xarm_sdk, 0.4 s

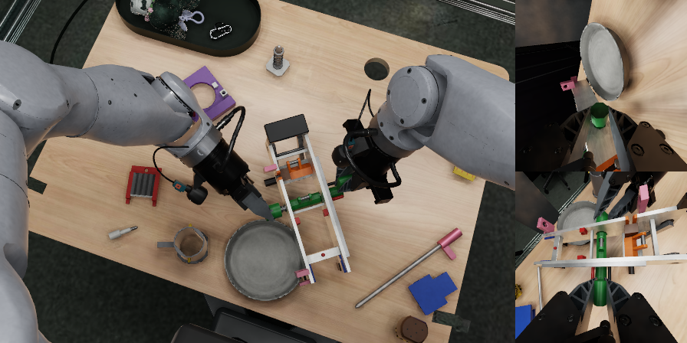R 356 -31 85, -33 27 -90, 81 58 -12, 10. L 283 65 59, -30 -82 -49, 45 33 -83, 24. Camera 93 23 937, 27 9 -96, 33 -95 0
right.set_servo_cartesian([356.0, -31.3, 85.2, -172.2, -24.0, 122.3])
right.set_gripper_position(111)
left.set_servo_cartesian([282.9, 65.3, 58.8, -120.8, 15.5, 150.6])
left.set_gripper_position(258)

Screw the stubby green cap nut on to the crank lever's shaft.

right.set_servo_cartesian([355.1, -30.0, 86.1, -172.3, -24.2, 122.4])
right.set_gripper_position(0)
left.set_servo_cartesian([285.7, 61.4, 59.6, -120.0, 15.5, 151.1])
left.set_gripper_position(0)
